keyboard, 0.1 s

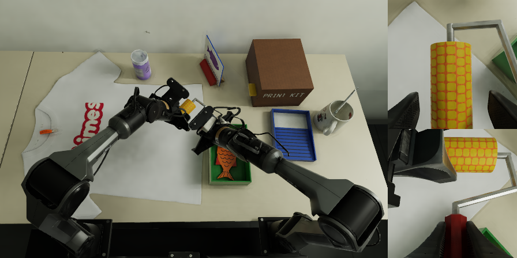R 51 731 313, -37 78 51, 68 -15 72, 20. L -27 734 370, 37 85 37, 73 -2 -68, 67. Camera 874, 3 92 39, 100 -3 0

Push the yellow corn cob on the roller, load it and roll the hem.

R> x16 L> a9 r5 s5 q1
